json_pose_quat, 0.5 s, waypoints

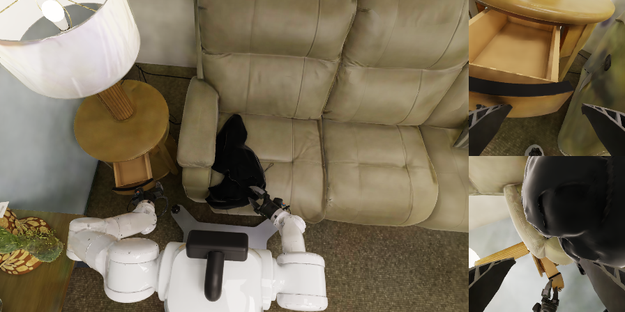R 346 -101 -9, 63 73 -28, -43 2 -90, 86. L 357 392 -49, 74 20 -64, 42 -89 20, 86. Camera 18 -29 1310, 37 1 -93, 7 -100 2
{"right": {"position": [0.346, -0.101, -0.009], "rotation": [0.588, -0.692, 0.404, -0.109], "gripper": 0.086}, "left": {"position": [0.357, 0.392, -0.049], "rotation": [0.001, -0.874, -0.237, -0.423], "gripper": 0.086}}

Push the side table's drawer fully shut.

{"left": {"position": [0.433, 0.417, -0.042], "rotation": [0.001, -0.867, -0.239, -0.437]}}
